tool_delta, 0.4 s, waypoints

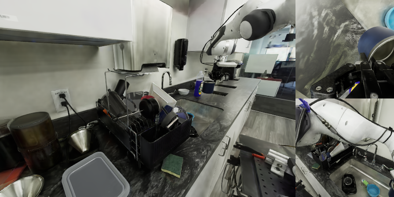R 566 213 957, -4 100 3, -100 -4 -1, 6. Camera 402, 0 34 94, 100 1 0

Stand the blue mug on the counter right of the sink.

R452472576498500505494
